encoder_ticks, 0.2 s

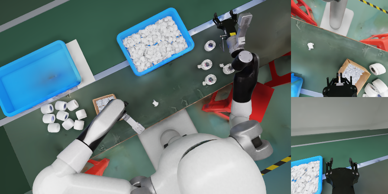R joints 1 22 24 -117 26 49 -7, 512 -461 253, 93 -27 -26, -28 -96 0, 69. L joints -112 45 133 -114 0 -4 -59, 333 190 85, 0 0 -100, -37 93 0, 7. Camera 288 68 1132, 4 -2 -100, -45 -90 0
2061,2298,2319,715,2341,2607,1964,69,769,2557,3560,756,2051,2003,1371,7

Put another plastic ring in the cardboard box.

2061,2298,2319,715,2341,2607,1964,69,773,2675,3580,767,2135,1915,1369,1
